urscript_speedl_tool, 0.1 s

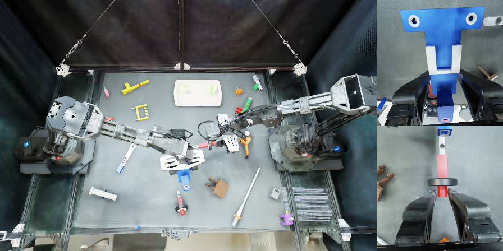R 117 889 328, -46 88 -10, -22 -1 98, 16. L -8 892 219, 0 100 0, 98 -1 20, 44. Camera 974, 1 91 42, 100 -2 0

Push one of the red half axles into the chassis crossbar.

speedl(in_tool([0.000, 0.000, 0.000, 0.00, 0.00, 0.00]), a=5) # right
rq_move(255) # right
speedl(in_tool([0.000, 0.000, 0.000, 0.00, 0.00, 0.00]), a=5) # left
rq_move(255) # left
